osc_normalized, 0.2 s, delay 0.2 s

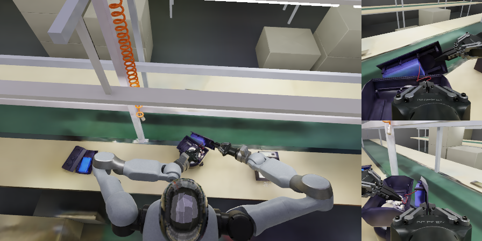R 491 -180 200, 51 77 -37, 83 -55 -1, 5. L 454 -105 183, 69 -54 -47, -62 -79 0, 3. Camera -87 14 1412, 52 1 -86, 5 -100 2

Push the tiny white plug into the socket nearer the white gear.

[-0.002, 0.001, -0.001, 0.000, 0.000, 0.000, 1.00, -0.006, -0.007, -0.017, 0.000, 0.000, 0.000, 1.00]
